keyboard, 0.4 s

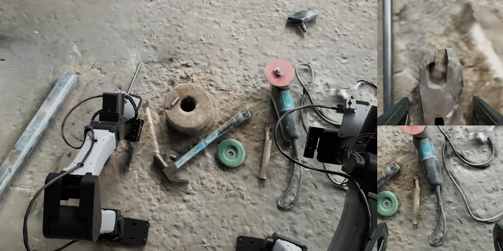R 321 747 180, 7 88 46, 99 0 -14, 98. L -185 1034 298, 10 93 35, 96 0 -27, 60. Camera 1049, 0 96 27, 100 0 0

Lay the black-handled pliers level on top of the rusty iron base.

L> w1 x43
